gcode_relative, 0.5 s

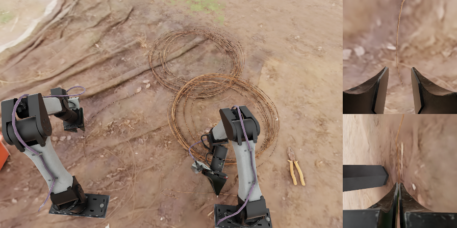R 106 -235 241, -88 24 -40, 47 36 -81, 1. L 344 442 279, 28 2 -96, 23 -97 5, 36. Camera -102 -26 1157, 55 2 -84, 7 -100 3

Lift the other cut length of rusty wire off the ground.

T1 G91 G1 X0.0 Y-0.5 Z0.4 A-0.1 B0.1 C-0.4 S0.0
T2 G91 G1 X0.0 Y0.0 Z0.0 A0.0 B0.0 C0.0 S35.6
